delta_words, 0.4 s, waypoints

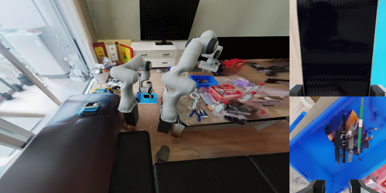R 744 585 986, -17 96 -22, 79 0 -62, 28. L 101 1064 1046, 14 99 0, 3 0 100, 73. Camera 760, 0 72 70, 100 0 0

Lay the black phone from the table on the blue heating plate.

R right 0 close 1 L right 2 down 60 away 3 tipaway 0 close 19
